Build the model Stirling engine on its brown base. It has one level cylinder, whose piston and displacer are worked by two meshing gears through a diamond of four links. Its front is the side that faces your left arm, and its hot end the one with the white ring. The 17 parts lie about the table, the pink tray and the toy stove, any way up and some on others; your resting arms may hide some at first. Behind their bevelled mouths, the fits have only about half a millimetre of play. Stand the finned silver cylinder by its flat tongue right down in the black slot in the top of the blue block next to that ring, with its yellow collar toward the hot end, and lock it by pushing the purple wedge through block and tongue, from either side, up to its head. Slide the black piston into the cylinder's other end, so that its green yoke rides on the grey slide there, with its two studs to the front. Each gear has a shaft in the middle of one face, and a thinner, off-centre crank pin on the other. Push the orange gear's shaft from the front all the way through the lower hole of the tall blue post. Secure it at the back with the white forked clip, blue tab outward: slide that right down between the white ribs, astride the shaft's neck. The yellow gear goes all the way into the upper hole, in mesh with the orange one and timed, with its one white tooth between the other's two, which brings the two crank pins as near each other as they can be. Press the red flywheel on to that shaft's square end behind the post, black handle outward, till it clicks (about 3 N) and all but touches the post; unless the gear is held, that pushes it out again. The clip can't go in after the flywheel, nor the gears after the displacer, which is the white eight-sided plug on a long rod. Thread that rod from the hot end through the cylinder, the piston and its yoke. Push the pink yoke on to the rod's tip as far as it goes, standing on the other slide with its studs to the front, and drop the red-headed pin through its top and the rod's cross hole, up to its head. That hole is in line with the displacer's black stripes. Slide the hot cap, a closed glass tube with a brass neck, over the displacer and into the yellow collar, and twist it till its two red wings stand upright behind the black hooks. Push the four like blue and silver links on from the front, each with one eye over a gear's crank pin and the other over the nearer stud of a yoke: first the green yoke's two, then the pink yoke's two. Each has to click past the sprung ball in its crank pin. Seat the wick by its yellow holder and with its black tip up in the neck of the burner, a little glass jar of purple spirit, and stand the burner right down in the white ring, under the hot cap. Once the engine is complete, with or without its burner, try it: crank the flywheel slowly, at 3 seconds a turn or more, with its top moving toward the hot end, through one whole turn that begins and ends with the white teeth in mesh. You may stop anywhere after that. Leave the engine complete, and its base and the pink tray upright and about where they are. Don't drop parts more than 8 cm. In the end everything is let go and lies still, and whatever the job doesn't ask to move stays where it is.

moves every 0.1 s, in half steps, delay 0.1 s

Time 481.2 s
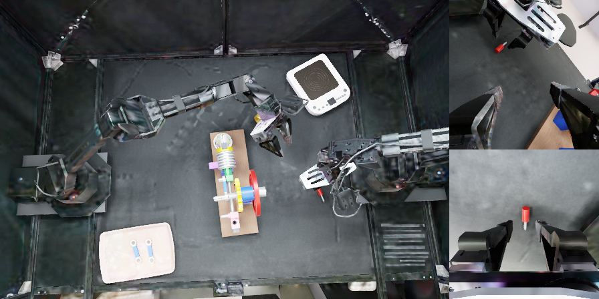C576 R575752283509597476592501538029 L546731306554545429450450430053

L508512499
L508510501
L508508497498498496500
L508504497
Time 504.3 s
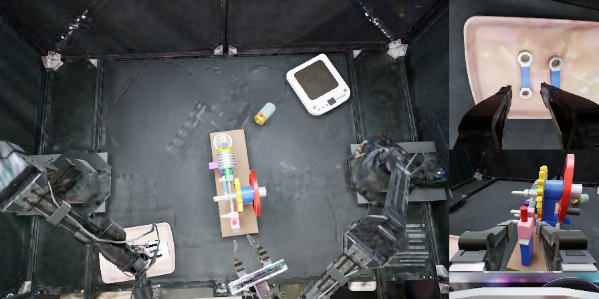C576 R514726246460522589592505540029 L448757235500600500403500474031

L500524500
L500520500
L500516500
L500516500
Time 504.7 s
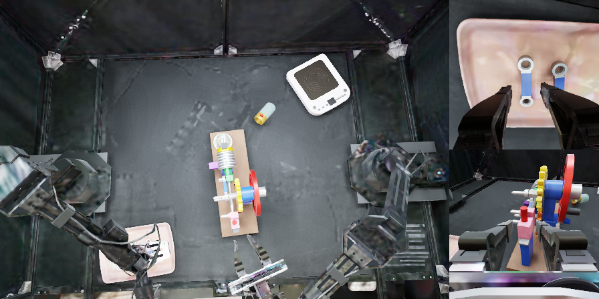C576 R514726246460522589592505540029 L448761235500600500403500475031

L500518502
L500514500
L500508502
L500504502
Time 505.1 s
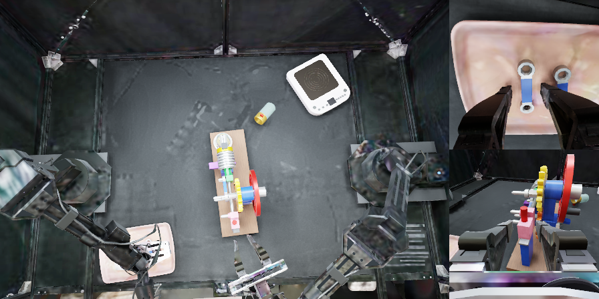C576 R514726246460522589592505540029 L448764235500600500403500475031

hold
hold
L500500500498500500469
L500500502498500500469
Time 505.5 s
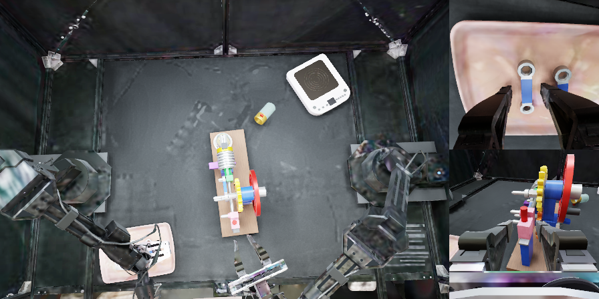C576 R514726246460522589592505540029 L448764235500600500403500475024

L500500502500500500482
L500502502500500500489
L500500502500500500489
L502500502500500500489
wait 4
L500472502
L500444502
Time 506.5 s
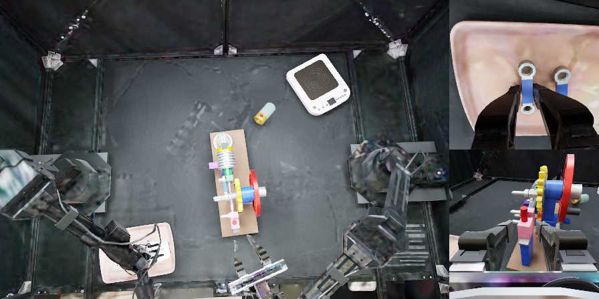C576 R514726246460522589592505540029 L448764235500600500403500475011

L515438481487502491490
L535446456471504480490
L548464445464504474490
L552476443462504471490
